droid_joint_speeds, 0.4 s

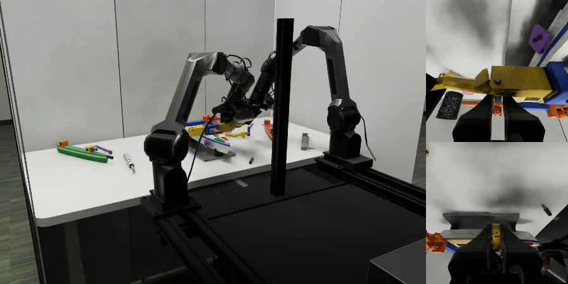R joints 6 109 -69 34 57 75, 343 -168 107, 0 49 -87, -100 -2 -1, 10. L joints -56 132 -107 38 55 103, 373 -88 107, 57 -1 -82, -1 100 -2, 10. Camera -816 626 453, 84 -46 -29, -49 -87 -1

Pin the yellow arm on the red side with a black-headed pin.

[-0.12, 0.09, 0.06, 0.28, 0.03, -0.31, 0.94, -0.01, -0.02, 0.03, 0.03, -0.01, -0.02, 1.00]
